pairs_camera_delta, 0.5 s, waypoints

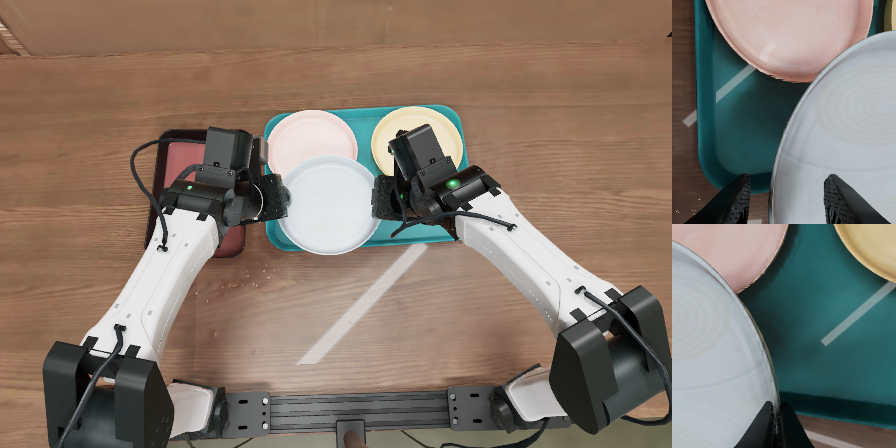R 78 -40 835, -36 -1 93, 93 8 36, 3. L -99 -41 822, 34 -8 94, 92 -17 -35, 36. Camera 907, 0 -33 -94

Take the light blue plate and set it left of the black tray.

R: position x=+0 y=+0 z=+0 grip=-3 | L: position x=-2 y=+11 z=+8 rotation rx=-1.8 ry=-0.5 rz=+0.2 grip=-1
